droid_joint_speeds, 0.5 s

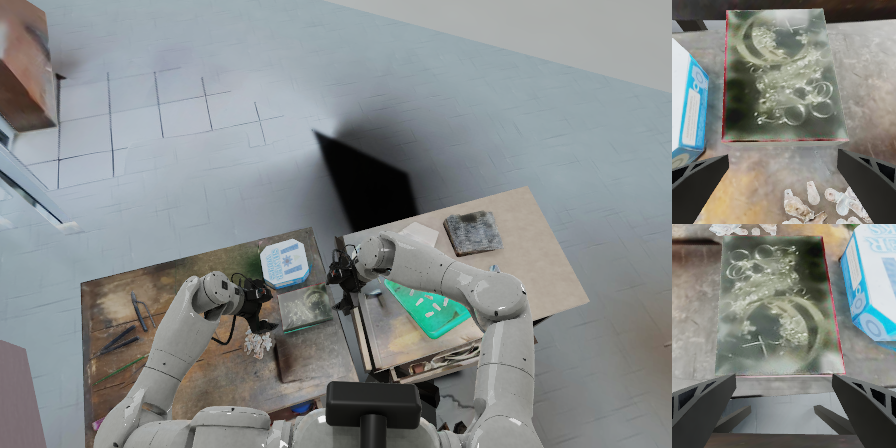R joints -11 -73 -25 -68 46 12 45, 417 58 64, -14 48 -86, 96 28 0, 72. L joints 89 -39 -77 -100 4 25 -70, 357 234 63, 14 -48 -87, -96 -28 0, 90. Camera -2 55 1241, 48 1 -88, 5 -100 2

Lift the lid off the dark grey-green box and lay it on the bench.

[-0.06, -0.05, -0.01, 0.07, -0.01, -0.03, -0.03, 0.86, -0.03, -0.03, 0.09, 0.05, 0.01, -0.02, 0.06, 0.13]
